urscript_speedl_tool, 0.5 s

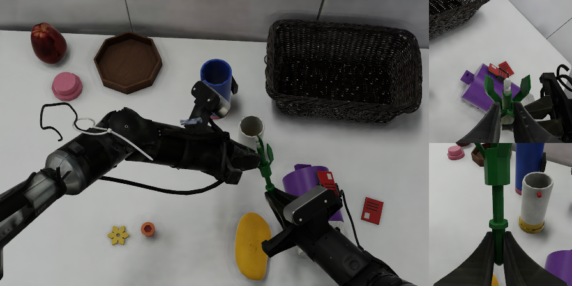R 96 803 267, -54 41 73, 82 5 58, 9. L 53 722 303, 83 55 11, 44 -51 -74, 10. Camera 951, 0 91 41, 100 0 0

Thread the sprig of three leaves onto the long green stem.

speedl(in_tool([-0.001, 0.001, 0.000, 0.00, 0.00, 0.00]), a=5) # right
rq_move(255) # right
speedl(in_tool([-0.021, 0.001, 0.018, 0.00, 0.00, 0.00]), a=5) # left
rq_move(246) # left
